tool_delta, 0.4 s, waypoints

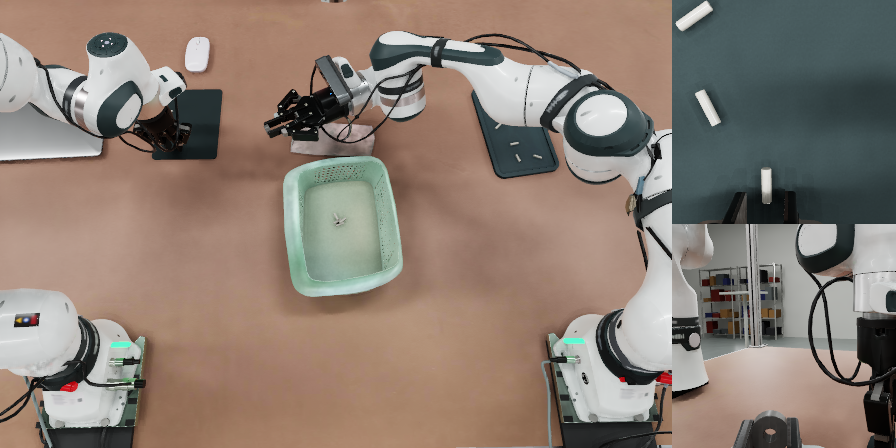R -145 891 555, -90 0 -44, -44 1 90, 22. L -404 1012 582, 1 100 0, 100 -1 -6, 25. Camera 1035, 0 94 35, 100 1 0

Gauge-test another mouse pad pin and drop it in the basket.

R500500500500500500478 L496497509501500500499
